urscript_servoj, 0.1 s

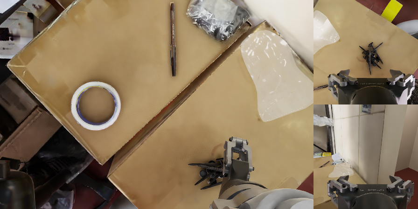R joints -105 57 71 134 42 -33 -22, 420 -342 180, 93 26 -28, 27 -96 1, 102. L joints 118 79 -74 -89 -70 34 55, 453 3 150, -1 -7 -100, -98 21 0, 102. Camera 593 151 720, -3 -7 -100, 2 -100 7
servoj([-1.8333, 1.0003, 1.2395, 2.3314, 0.7348, -0.5809, -0.3921]) # right
rq_move(0) # right
servoj([2.0525, 1.3725, -1.2953, -1.5554, -1.2233, 0.5921, 0.9682]) # left
rq_move(0) # left

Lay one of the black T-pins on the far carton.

servoj([2.0837, 1.3808, -1.2901, -1.5624, -1.2251, 0.5981, 0.9293]) # left
rq_move(102) # left
